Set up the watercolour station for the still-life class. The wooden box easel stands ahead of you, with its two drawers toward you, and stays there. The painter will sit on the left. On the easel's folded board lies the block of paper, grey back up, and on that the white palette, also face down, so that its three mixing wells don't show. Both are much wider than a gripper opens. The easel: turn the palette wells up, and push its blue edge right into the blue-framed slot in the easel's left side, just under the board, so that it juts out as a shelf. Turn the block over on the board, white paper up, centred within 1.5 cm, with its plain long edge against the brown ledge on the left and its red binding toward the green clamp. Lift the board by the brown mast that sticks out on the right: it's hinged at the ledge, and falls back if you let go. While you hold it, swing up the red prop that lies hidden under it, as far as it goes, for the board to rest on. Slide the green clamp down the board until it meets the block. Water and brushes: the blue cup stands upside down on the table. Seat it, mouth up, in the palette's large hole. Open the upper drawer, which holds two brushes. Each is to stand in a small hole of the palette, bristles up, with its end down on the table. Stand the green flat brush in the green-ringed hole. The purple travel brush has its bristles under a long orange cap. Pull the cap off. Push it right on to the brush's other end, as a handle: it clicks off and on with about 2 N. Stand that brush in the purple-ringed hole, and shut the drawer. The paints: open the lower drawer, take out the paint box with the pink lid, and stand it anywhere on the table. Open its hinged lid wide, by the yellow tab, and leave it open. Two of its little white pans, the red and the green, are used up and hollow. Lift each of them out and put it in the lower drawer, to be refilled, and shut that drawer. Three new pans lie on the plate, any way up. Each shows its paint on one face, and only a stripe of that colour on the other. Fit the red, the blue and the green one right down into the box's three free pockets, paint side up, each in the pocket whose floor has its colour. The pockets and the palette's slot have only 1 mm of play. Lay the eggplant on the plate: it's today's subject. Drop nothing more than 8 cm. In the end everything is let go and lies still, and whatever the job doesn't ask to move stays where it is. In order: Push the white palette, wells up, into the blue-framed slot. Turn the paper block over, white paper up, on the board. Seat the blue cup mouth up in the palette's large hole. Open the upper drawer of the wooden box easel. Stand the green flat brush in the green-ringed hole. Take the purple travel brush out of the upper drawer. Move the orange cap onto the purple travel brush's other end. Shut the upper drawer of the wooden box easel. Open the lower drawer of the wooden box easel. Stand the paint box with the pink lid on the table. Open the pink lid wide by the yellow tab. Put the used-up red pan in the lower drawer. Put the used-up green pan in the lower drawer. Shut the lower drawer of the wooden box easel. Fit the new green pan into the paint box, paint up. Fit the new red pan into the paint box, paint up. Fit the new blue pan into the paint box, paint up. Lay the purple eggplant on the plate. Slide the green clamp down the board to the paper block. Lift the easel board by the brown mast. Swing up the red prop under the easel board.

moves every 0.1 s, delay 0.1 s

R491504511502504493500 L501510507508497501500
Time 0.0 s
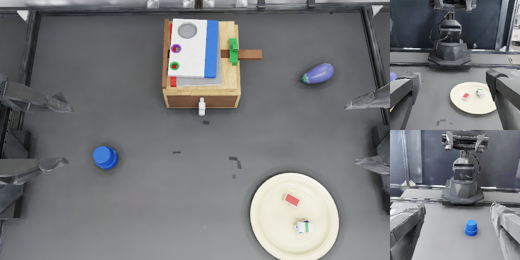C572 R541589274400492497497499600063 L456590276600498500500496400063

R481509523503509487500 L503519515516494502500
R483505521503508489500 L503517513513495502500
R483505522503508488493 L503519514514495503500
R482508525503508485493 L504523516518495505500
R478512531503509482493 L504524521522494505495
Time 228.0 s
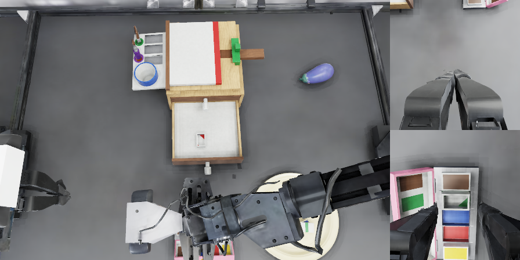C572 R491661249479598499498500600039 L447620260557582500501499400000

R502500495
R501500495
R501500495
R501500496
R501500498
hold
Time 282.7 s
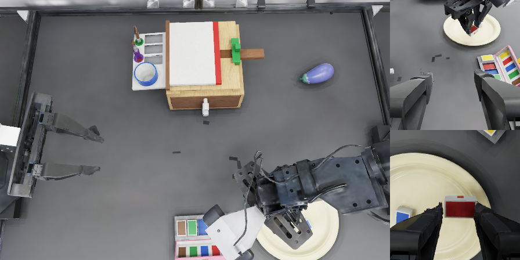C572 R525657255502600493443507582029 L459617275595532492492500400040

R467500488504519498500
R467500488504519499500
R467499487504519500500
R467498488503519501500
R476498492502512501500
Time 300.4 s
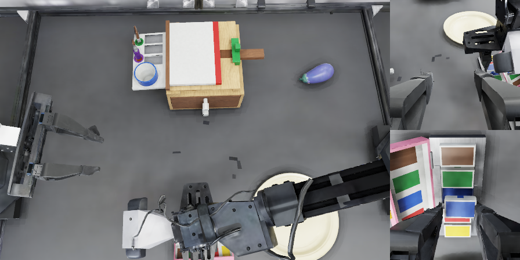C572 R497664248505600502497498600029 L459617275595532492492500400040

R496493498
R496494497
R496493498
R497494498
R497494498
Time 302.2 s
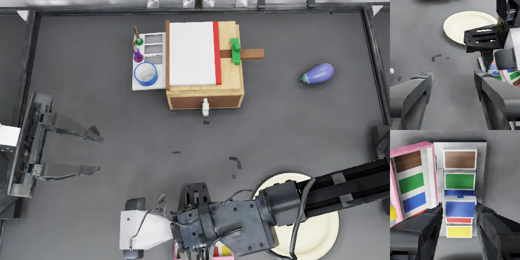C572 R496663247503600501497499600029 L459617275595532492492500400040

R502507497
R503510498
R504513498501499498500
R506516499501499497500
R508518499501499496500
R505514498501499497500
R503511498500500498500
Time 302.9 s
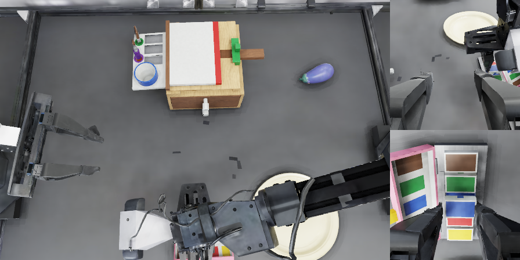C572 R496663247502600500497500600029 L459617275595532492492500400040

R503510499
R503510498
R503510499
R503510499
R503510499
R503510499
R503508499
R502505499
R501503499
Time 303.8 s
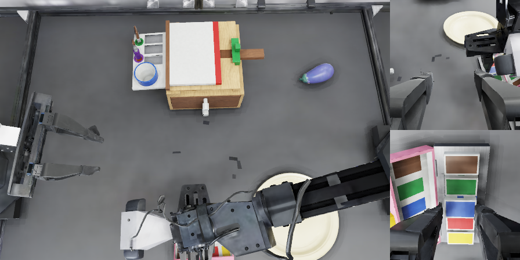C572 R496665247503600500497500600029 L459617275595532492492500400040

R502502499
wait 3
R499502500
R497503500
R498504501
R498503501
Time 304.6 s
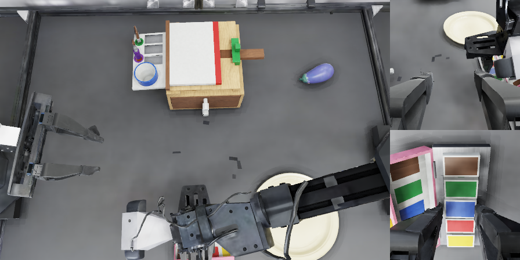C572 R496667247504600501497500600029 L459617275595532492492500400040

R498500501
hold
hold
R498500501
R498500501
R498499501
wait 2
R499500500500500501514
R499500501500500501507
hold
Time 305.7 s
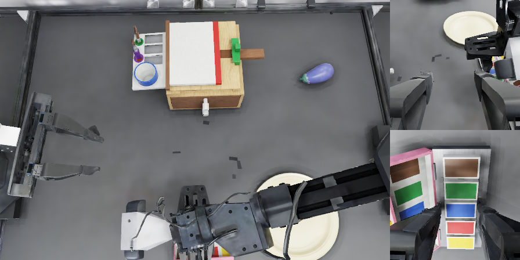C572 R495667247503600500497500600039 L459617275595532492492500400040

hold
hold
hold
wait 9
R500484500 L500499500503497503508
R501469500 L499497500507493507508
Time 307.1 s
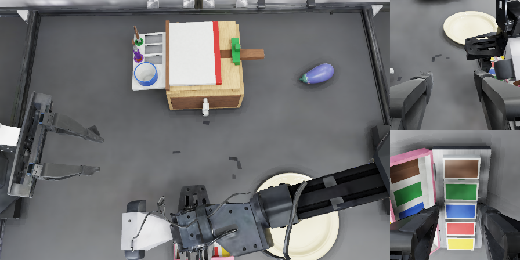C572 R496667247504600500497500600036 L459617276594533493493500400041

R507461508501506500500 L499498498510492511510
R511459515503511501500 L499501497510492514506
R509472514502510501500 L500499500507494509500
R513486521503514500500 L501499500505495511500
R517494526504518499500 L502497501503495514500
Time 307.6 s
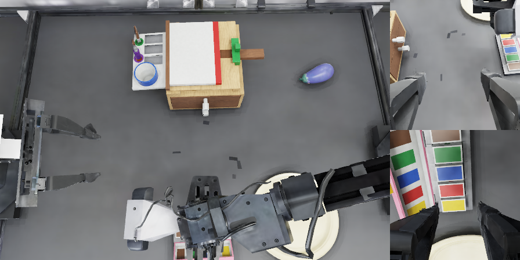C572 R502656251506600503508497600036 L458619276587549509503513401053

R521495531505522499500 L501498498500497518506
R522495532506523499500 L500499497497497519506
R522495532506523500504 L499500498493498519506
R522496532506522500500 L499499499491498518500
R522497532506523500500 L497499500488499516500
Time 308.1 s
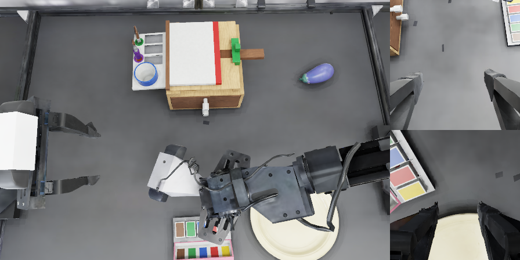C572 R512655264511599508540488591039 L457620275568573509502511401061

R522497532506523500500 L494500499487500515500
R522497532506523501500 L496498499490500509500
R522497531506523501500 L499495499495500503500
R522498532506523501505 L502494498
R522499531506522501505 L503494499
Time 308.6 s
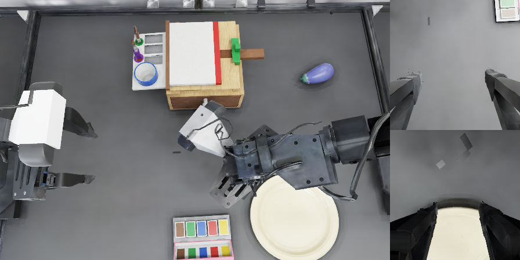C572 R522654276515598512569481570042 L455622275556583500501500400061

R522499531506522501500 L503495499
R523500530506523501500 L503494500
R522500530507523501500 L502495500
R522499529507523501500 L501497500
R522500529506523501500
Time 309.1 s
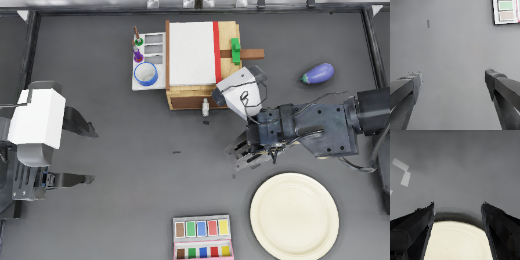C572 R531654288518597515588477541044 L455621275557582500500500400061

R522500529506523501500
R522500529506523501505
R522501528506522501505
R522501527507522501500
R521501527507523501500
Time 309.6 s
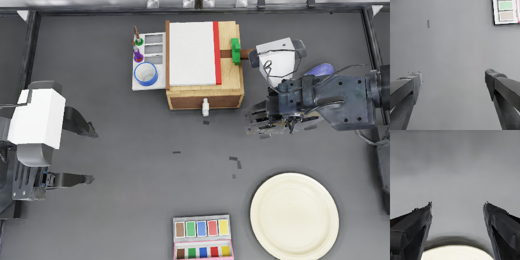C572 R540653300521596516597477507049 L455621275557582500500500400061

R522502527506523501500
R522502527506523501500
R521502527506522501500
R521501526507522501500
R521502526507523501505
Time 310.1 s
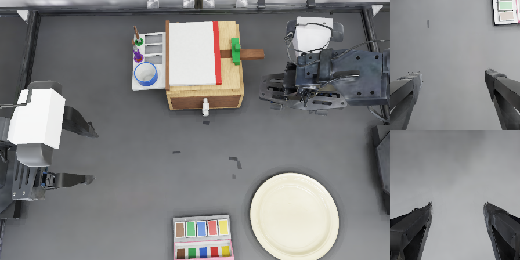C572 R549653310524596517594481472049 L455621275557582500500500400061

R520501526507523502505
R520501526506522502500
R520501525506522501500
R520502525506523501500
R520502525507523501500
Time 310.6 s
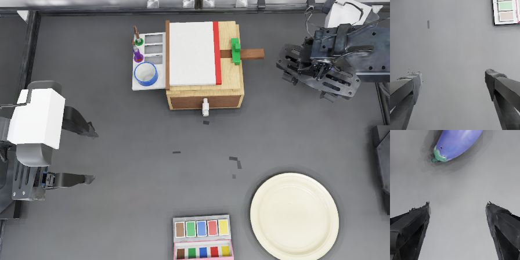C572 R556653320526595517581488443053 L455621275557582500500500400061

R515502517504515500500
R513502515504513500500
R513503514504513500500
R513503516504514500500
R510503511502509499500
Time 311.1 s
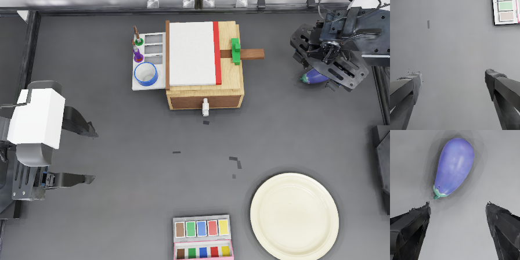C572 R562652328527595517564495423053 L455621275557582500500500400061

R508503509502507499500
R507503509502507499500
R507503509502508499500
R508503510502508499500
R507503510502507499500
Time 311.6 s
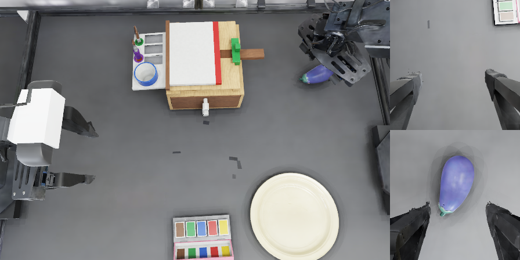C572 R564652330528594517556498417053 L455621275557582500500500400061

R506503510502507500500
R505503508502506499500
R503503506501504499500
R502503504
R502503503
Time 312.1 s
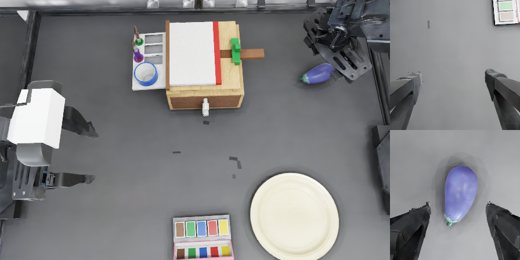C572 R566652333528594517550500414053 L455621275557582500500500400061

R501503502
R501503502
R501503502
R500502502
hold
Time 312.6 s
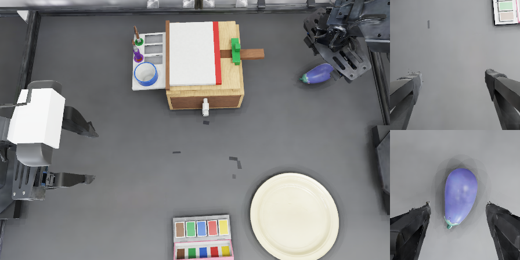C572 R566653333530594517550500413053 L455621275557582500500500400061

hold
hold
hold
R503512499499506499500
R506521497498511497500
R506520498499510498500
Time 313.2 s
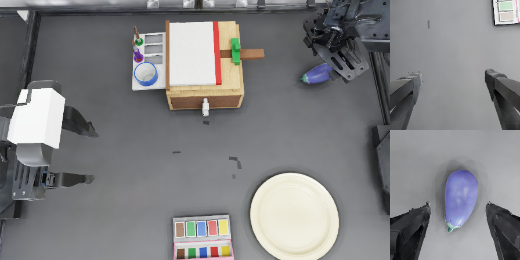C572 R566655333531594515546499411053 L455621275557582500500500400061

R505518497499507499500
R503517497499505499500
R504518496499504499500
R505516496499503499500
R505512496
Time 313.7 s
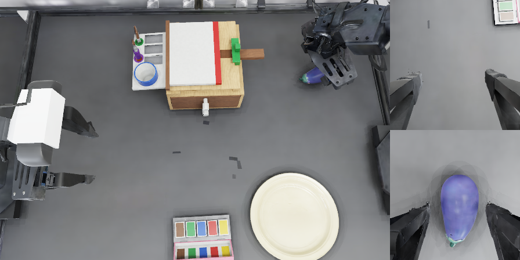C572 R567662333534593511536498407053 L455621275557582500500500400061

R504510497
R502509498500500500500
R500509500500500501500
R499509500501500502500
R500508500
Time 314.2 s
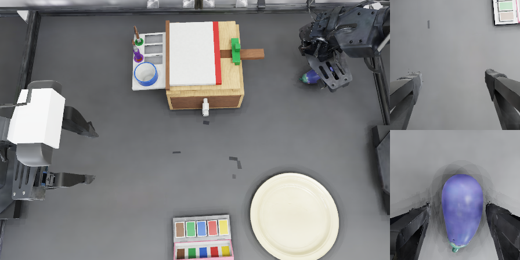C572 R566666334532594512535500406053 L455621275557582500500500400061

R501506498
R503504497
R504502497
R504502497
R504502497
R503501497
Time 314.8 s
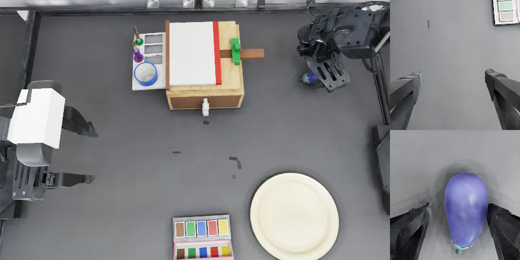C572 R566667334532594512535500406053 L455621275557582500500500400061

R502500498
hold
hold
hold
R499500500500500500495
R499500500500500500495
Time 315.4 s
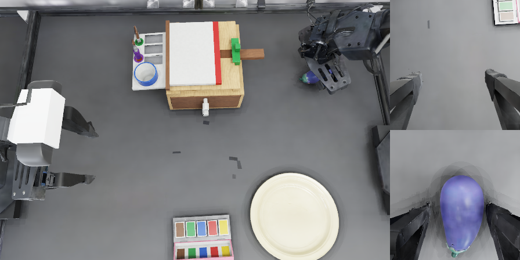C572 R567667334533594512535500406052 L455621275557582500500500400061

R499500500500500500490
R499500500500500500490
R499500500500500500490
R499499500500500501490
R499500500500500500490
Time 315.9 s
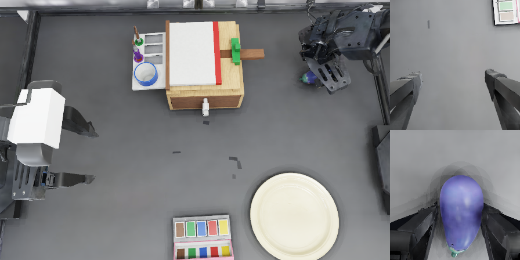C572 R567667334532594512535500406036 L455621275557582500500500400061

R499500500500500500490
R499500500500500500490
R499500500500500500495
R500500501500500500495
R500500501500500500495
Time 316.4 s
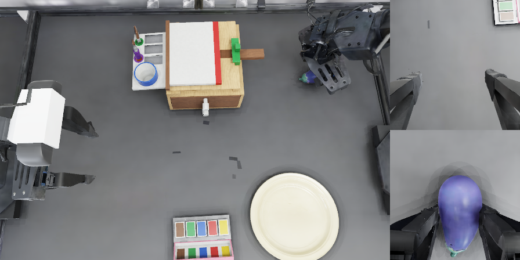C572 R567667334532594512535499406034 L455621275557582500500500400061

R500500500500500500505
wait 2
R498475499501499501500
R496450499
R495451486501497501500
R494466472500495500500
R494478462499493499500
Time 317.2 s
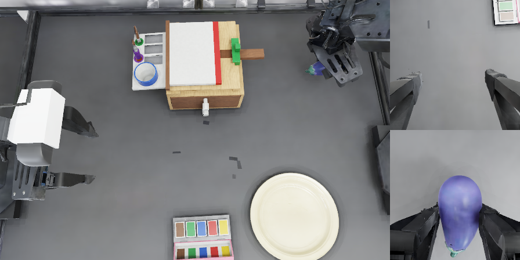C572 R566654330532594513536500407034 L455621275557582500500500400061

R494489458498492498500
R493497457499492498500
R492502457499491497500
R491503457499490497500
R490504458499490497500
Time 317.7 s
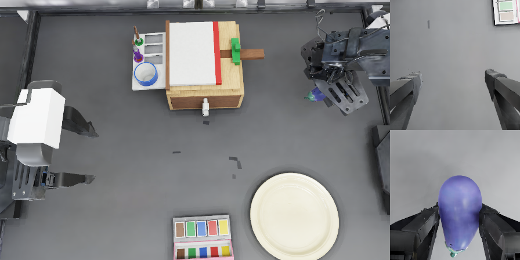C572 R561651312533593515547497412034 L455621275557582500500500400061

R490505458499490497500
R495505472500493497500
R493503473500493498500
R490502470500493499500
R484501463500491500500
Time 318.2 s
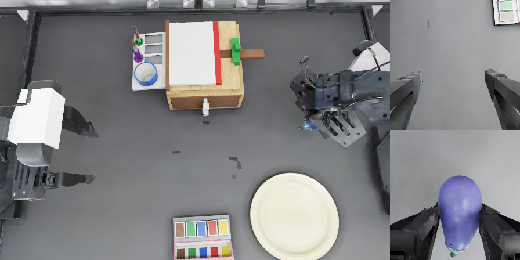C572 R557652299532593518557496418034 L455621275557582500500500400061

R486501471500492500500
R488501470501493500500
R489502466501493500500
R488502459500491500500
R491502470500493500500
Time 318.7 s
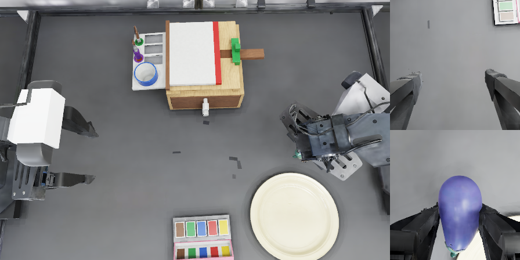C572 R551652284529593522566497425034 L455621275557582500500500400061

R491502471500494500500
R491502467501494500500
R489502459501493500500
R492501470500494500500
R492501470500495501500
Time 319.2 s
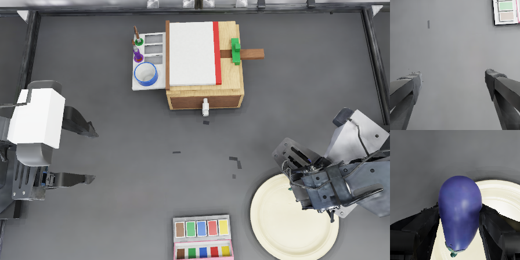C572 R547653270526593525573498432034 L455621275557582500500500400061

R490501467500496501500
R489502459500495502500
R492502470500496501500
R498512481
R501520488501499499500
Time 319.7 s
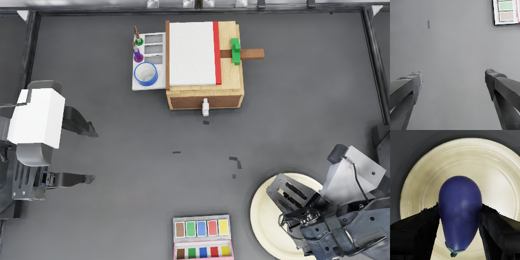C572 R544654258523594527576499435034 L455621275557582500500500400061

R503523490
R505521490501498498500
R505518493
R505515495
R503513497
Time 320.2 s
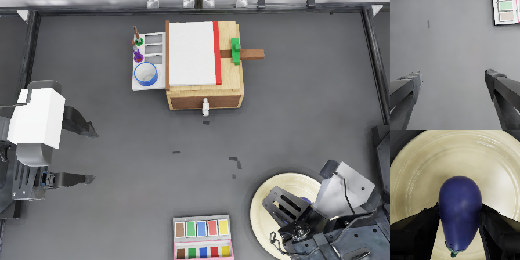C572 R544661255524593527577499436034 L455621275557582500500500400061

R502512498500499500500
R501511498
R501510498500499501500
R501510498
R501509499500500501500
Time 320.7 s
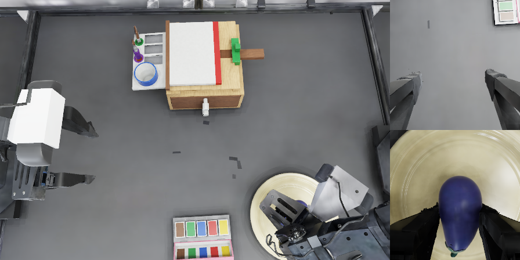C572 R543665254522594527577500436034 L455621275557582500500500400061

R503506500
R503504500
R504503500
R504502500
R504502500
R503502501
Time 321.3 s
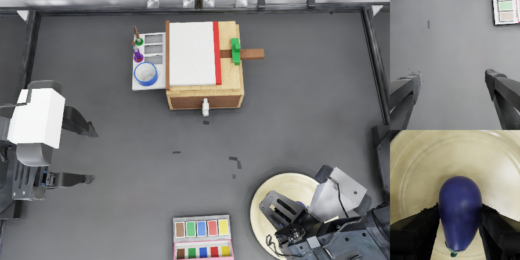C572 R543666254522594526577500436034 L455621275557582500500500400061

R502502500
hold
hold
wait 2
R500499500500500500522
R500499500500500500522
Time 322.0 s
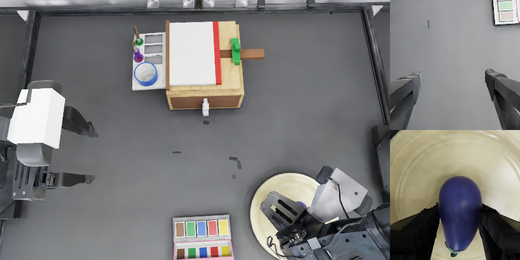C572 R544667254522594527577500436041 L455621275557582500500500400061

R500500500500500499515
hold
hold
hold
hold
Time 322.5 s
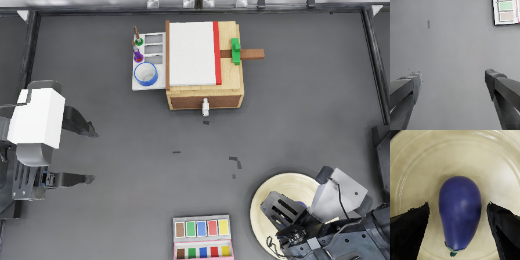C572 R544667254523594527577500436055 L455621275557582500500500400061

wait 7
R500475501500499501500
R500451501
R500445508500493506500
R500454516501487510500
R500472520502483513496
R499485521503482513500
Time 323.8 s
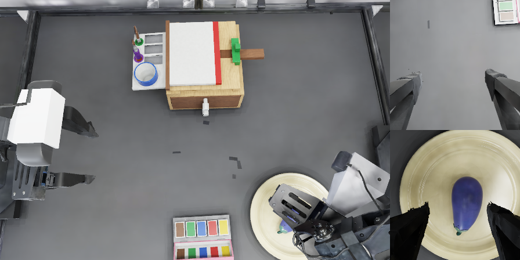C572 R543649258511595530584507446054 L455621275557582500500500400061

R498493520503480513494
R497496521503480512500
R497497521503480512495
R496497522504480512500
R496497524505480511500
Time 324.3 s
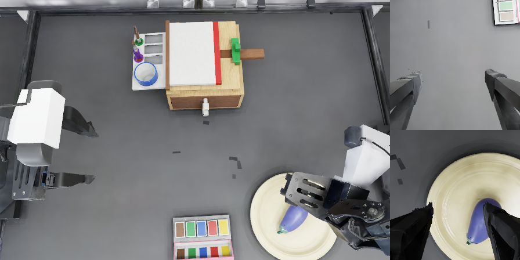C572 R542647265486593533593524471047 L455621275557582500500500400061

R496498525505480511500
R496498526506480511494
R497498526506480510494
R496498526507480510493
R496498527508480509500
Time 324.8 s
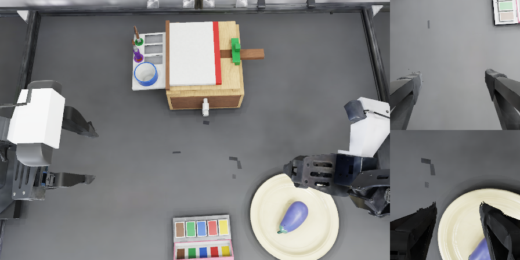C572 R540645276459585532591542505039 L455621275557582500500500400061

R496498529509480508494
R496498530510480508500
R496499532511480507494
R496500532511480505500
R495502532511480502493
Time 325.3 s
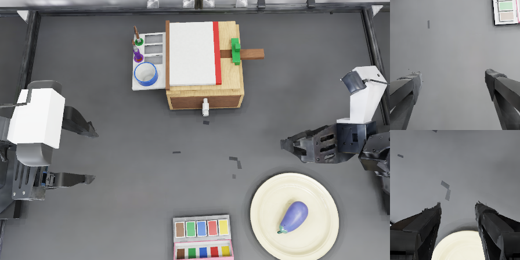C572 R537643290440574529578549538031 L455621275557582500500500400061

R494504533511481500495
R491500534512481502493
R488495534512482504495
R489494533513483504493
R489493532514483504495
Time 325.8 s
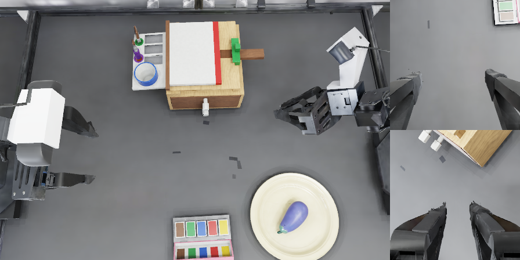C572 R533641305429567525562541567020 L455621275557582500500500400061

R489492532515483505494
R490492532514484506500
R491493532513485506494
R492494531513484506495
R493495530513483505495
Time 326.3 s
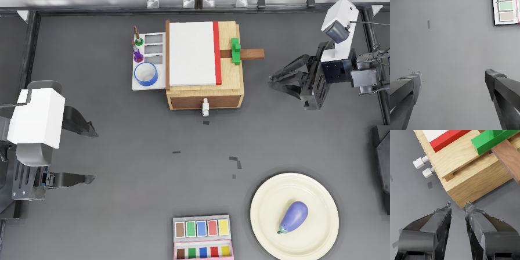C572 R530639319420556520539524589011 L455621275557582500500500400061

R493495529512482504500
R494494528511481504500
R494494527511480504500
R492497525511480505500
R490500524510480505500
